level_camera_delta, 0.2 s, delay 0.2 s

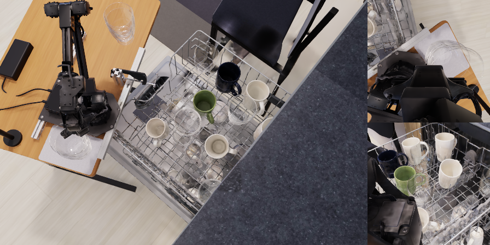R -291 834 244, -12 99 -7, -77 -14 -63, 6. Camera 1118, 0 95 30, 100 0 0

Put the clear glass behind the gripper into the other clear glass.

R499511499501501500494
